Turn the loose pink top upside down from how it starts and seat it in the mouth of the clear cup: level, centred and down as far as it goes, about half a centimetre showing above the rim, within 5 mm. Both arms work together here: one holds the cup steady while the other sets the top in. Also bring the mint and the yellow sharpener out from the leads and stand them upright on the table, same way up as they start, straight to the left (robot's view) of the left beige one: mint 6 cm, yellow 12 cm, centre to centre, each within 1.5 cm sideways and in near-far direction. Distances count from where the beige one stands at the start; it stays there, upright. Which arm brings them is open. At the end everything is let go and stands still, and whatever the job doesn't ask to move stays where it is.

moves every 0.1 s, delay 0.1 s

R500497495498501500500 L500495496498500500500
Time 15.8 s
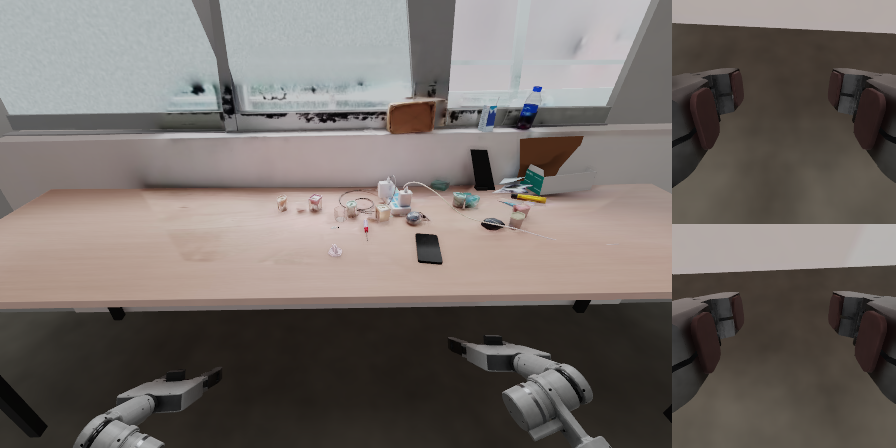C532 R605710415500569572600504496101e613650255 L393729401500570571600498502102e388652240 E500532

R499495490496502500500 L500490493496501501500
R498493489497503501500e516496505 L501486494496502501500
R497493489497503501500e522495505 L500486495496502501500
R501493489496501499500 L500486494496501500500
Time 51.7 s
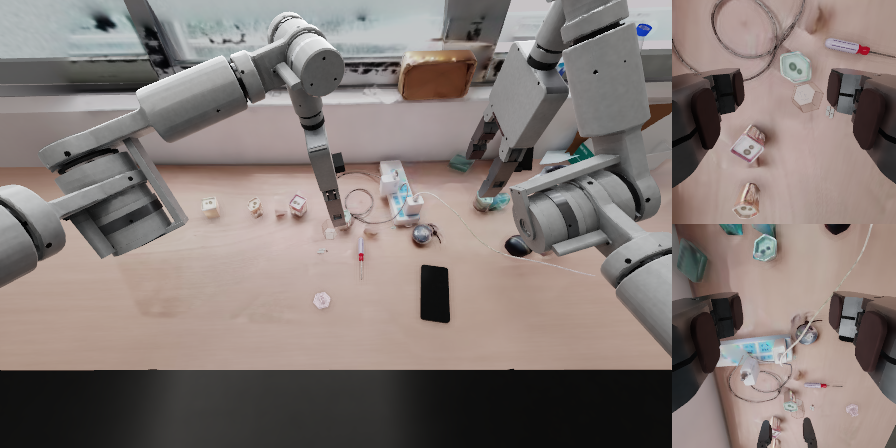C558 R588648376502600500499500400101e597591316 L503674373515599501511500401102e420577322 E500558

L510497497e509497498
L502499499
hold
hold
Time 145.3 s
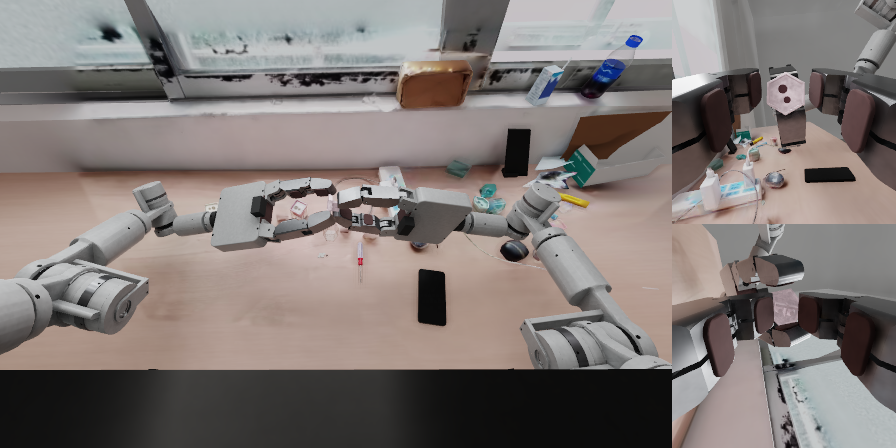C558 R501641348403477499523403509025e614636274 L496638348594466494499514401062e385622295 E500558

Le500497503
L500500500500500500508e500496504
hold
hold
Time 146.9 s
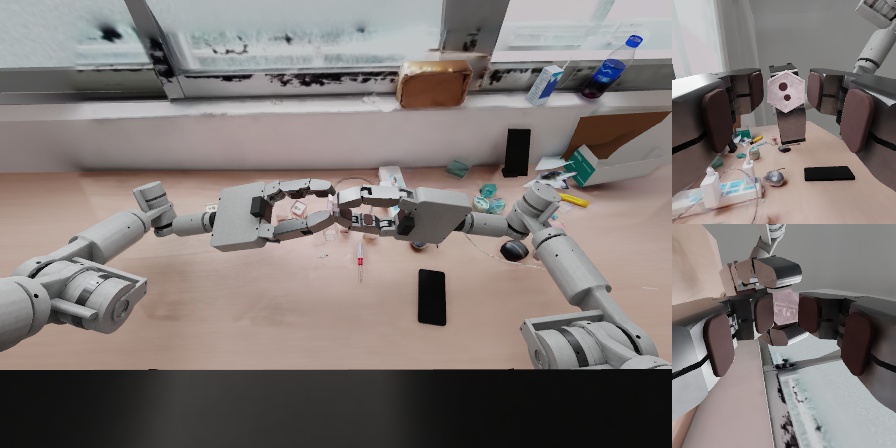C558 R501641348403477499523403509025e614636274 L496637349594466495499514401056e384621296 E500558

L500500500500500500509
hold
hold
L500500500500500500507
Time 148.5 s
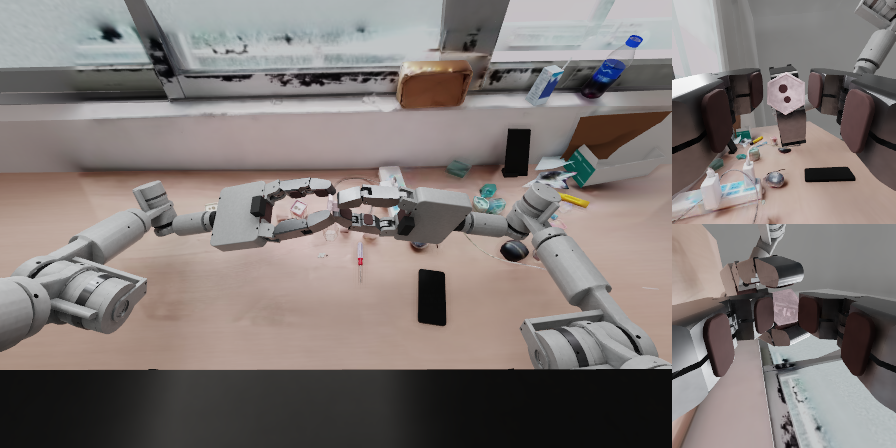C558 R501641348403477499523403509025e614636274 L496638349594467494499514401062e384621296 E500558

hold
hold
L500500500500500500496
L500500500500500500495
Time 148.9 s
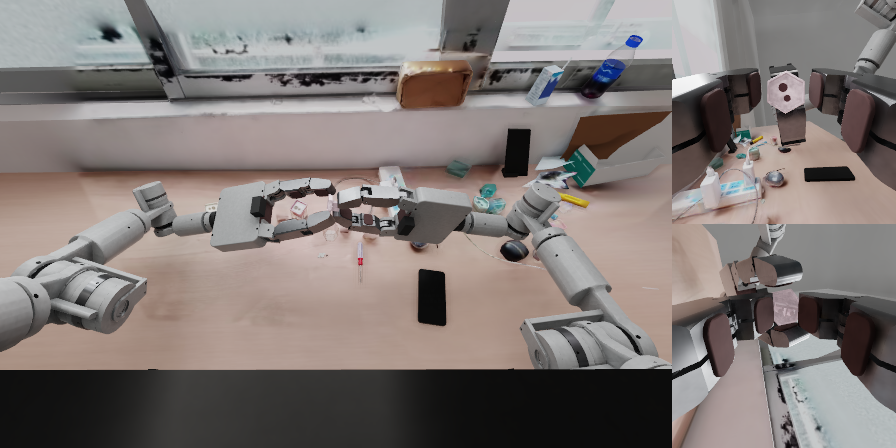C558 R501641348403477499523403509025e614636274 L496638349594467495499513401052e384621296 E500558

L500499500500500500507
hold
hold
hold
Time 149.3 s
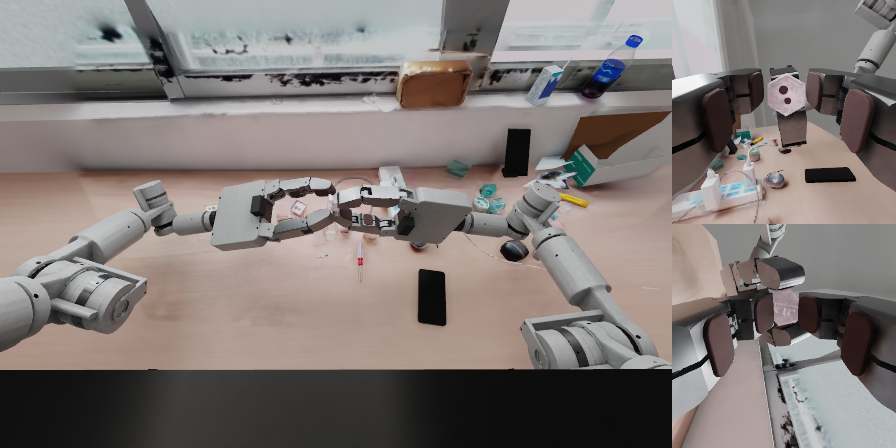C558 R501641348403477499523403509025e614636274 L496637349594467495499514401053e384621296 E500558

L500500500500500500506
hold
hold
L500499500500500500505
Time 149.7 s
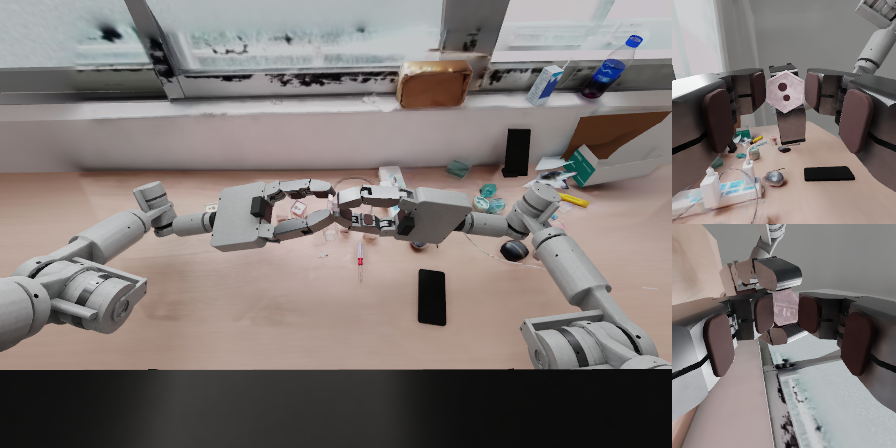C558 R501641348403477499523403509025e614636274 L496638348594467495499513401056e384621296 E500558

hold
hold
hold
L500500500500500500507
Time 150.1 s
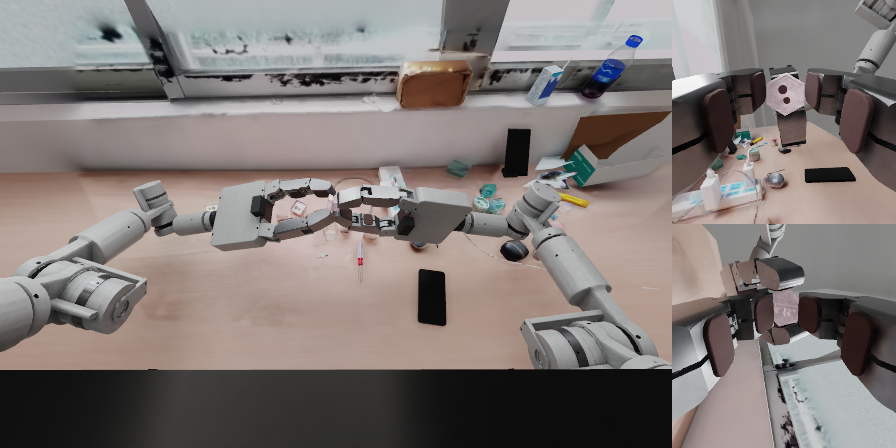C558 R501641348403477499523403509025e614636274 L496637349594467494499514401057e384621296 E500558

hold
hold
L500499500500500500508
hold
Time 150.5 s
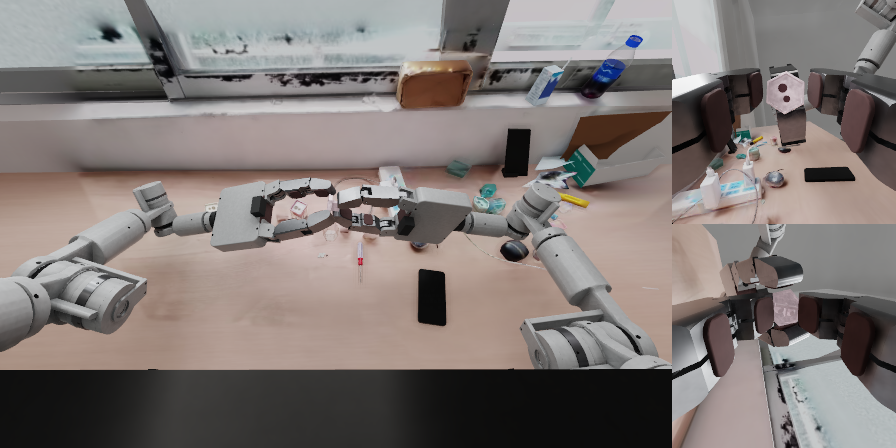C558 R501641348403477499523403509025e614636274 L496638349594467494499514401057e384621296 E500558

hold
L500500500500500500506
hold
hold
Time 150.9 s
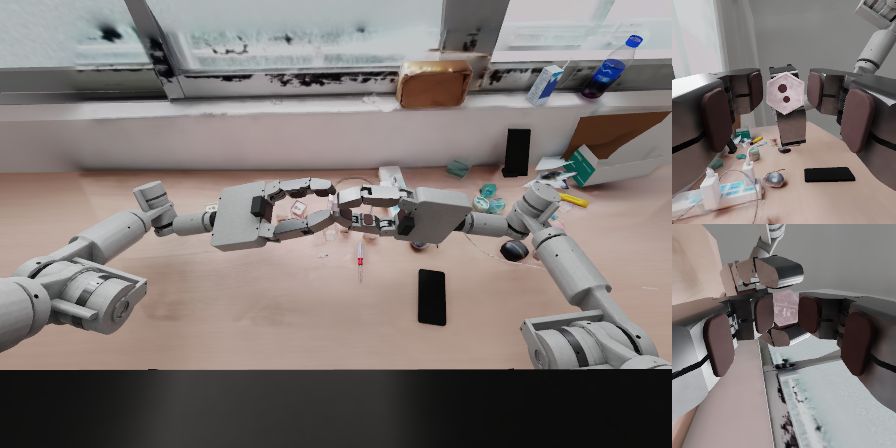C558 R501641348403477499523403509025e614636274 L496638349594467495499513401053e384621296 E500558

hold
L500500500500500500505
hold
hold
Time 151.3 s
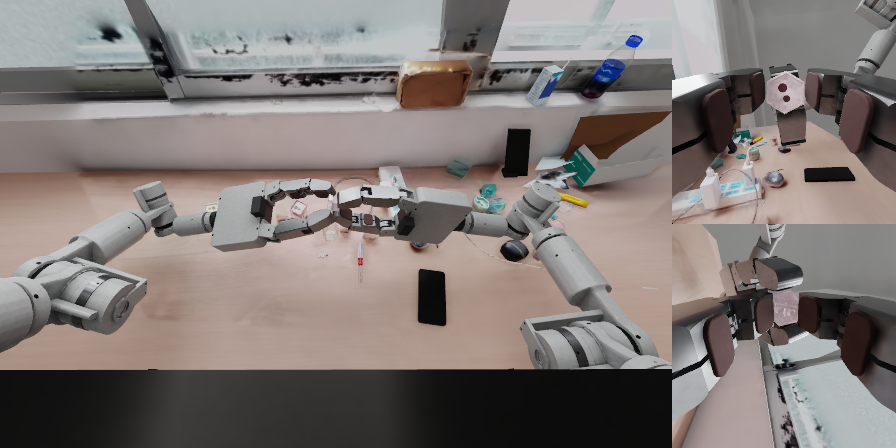C558 R501641348403477499523403509025e614636274 L496638349594467495499513401053e384621296 E500558

L500500500500500500509
hold
hold
L500499500500500500506
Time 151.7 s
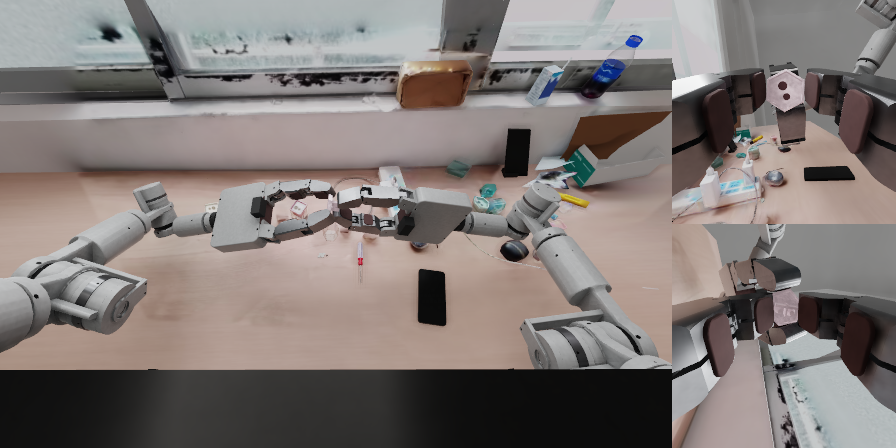C558 R501641348403477499523403509025e614636274 L496639348594467495499513401055e384621296 E500558

hold
hold
hold
L500499500500500500505
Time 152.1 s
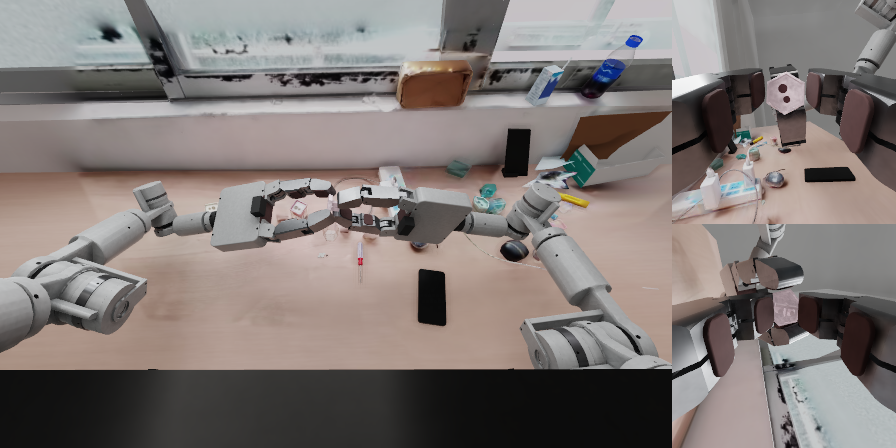C558 R501641348403477499523403509025e614636274 L496638348594467495499514401059e384621296 E500558

hold
hold
L500500500500500500508
hold
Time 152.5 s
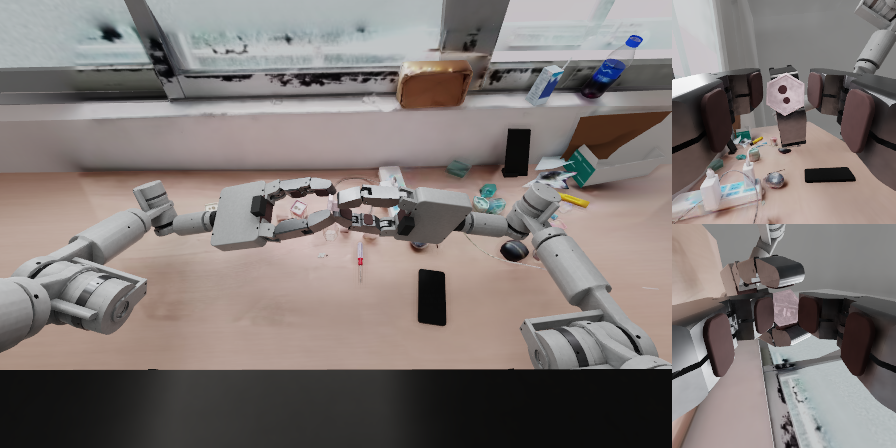C558 R501641348403477499523403509025e614636274 L496638348594467494499514401057e384622296 E500558

hold
L500500500500500500508
hold
L500499500500500500496
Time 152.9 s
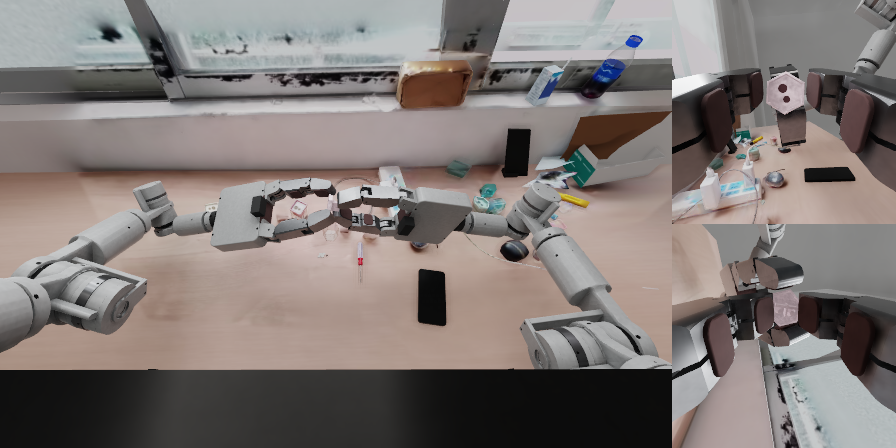C558 R501641348403477499523403509025e614636274 L496638349594467495499513401053e384622296 E500558

hold
L500500500500500500509
hold
hold
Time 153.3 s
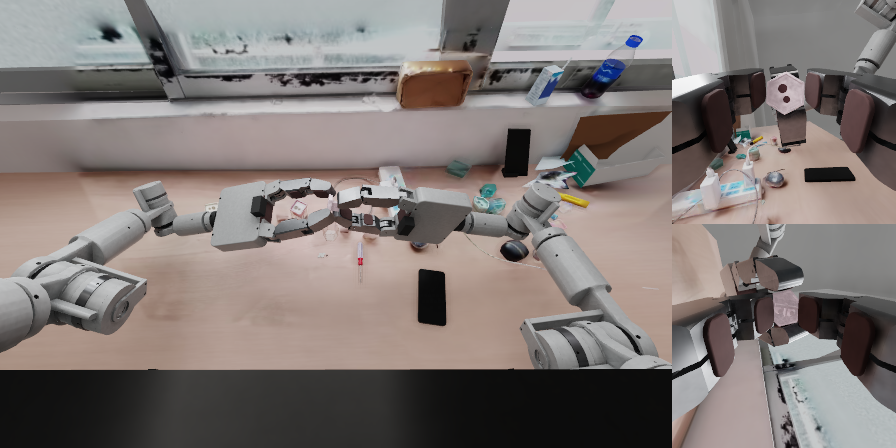C558 R501641348403477499523403509025e614636274 L496638349594467495499513401051e384622296 E500558

L500499500500500500505
hold
hold
hold
